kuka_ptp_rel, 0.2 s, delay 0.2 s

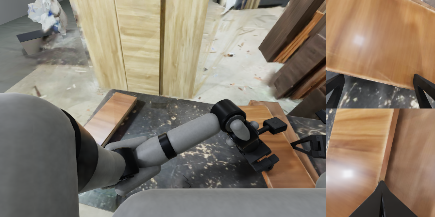R joints 37 45 60 -135 32 77 -67, 353 -379 128, 49 49 -72, 22 -87 -44, 0. L joints -18 0 -63 -109 32 74 -1, 314 -241 127, -5 -62 -78, -95 -22 23, 89. Torso joints 640. Base. Camera 64 62 608, 70 0 -72, 0 -100 -1

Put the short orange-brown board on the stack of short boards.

R: PTP_REL {A1 -0.62, A2 -0.32, A3 -2.66, A4 -1.65, A5 6.75, A6 0.05, A7 9.20}
L: PTP_REL {A1 -0.93, A2 4.15, A3 1.20, A4 -3.10, A5 2.74, A6 -0.26, A7 0.50}
L: GRIP(88.9)
SET_base({forward 0.0, left 0.0, turn_left -0.08})
